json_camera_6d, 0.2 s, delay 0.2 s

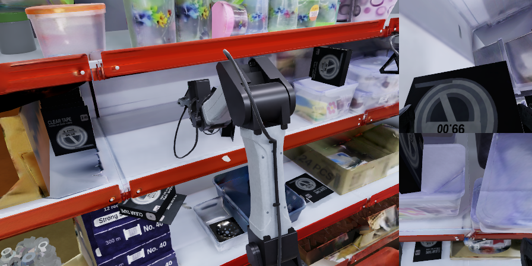R 616 -208 884, -34 17 93, 90 -23 37, 98. L 59 -83 929, 30 -21 93, 44 -83 -34, 85. Camera 758, -4 -89 -45
{"right": {"position": [0.616, -0.208, 0.884], "rotation": [-0.277, -0.958, 0.071, 0.900, -0.233, 0.368], "gripper": 0.098}, "left": {"position": [0.059, -0.083, 0.929], "rotation": [-0.844, -0.513, 0.155, 0.444, -0.831, -0.335], "gripper": 0.085}}

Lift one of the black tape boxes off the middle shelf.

{"right": {"position": [0.616, -0.208, 0.884], "rotation": [-0.277, -0.958, 0.070, 0.900, -0.234, 0.368], "gripper": 0.098}, "left": {"position": [0.054, -0.105, 0.917], "rotation": [-0.823, -0.554, 0.125, 0.490, -0.804, -0.337], "gripper": 0.084}}
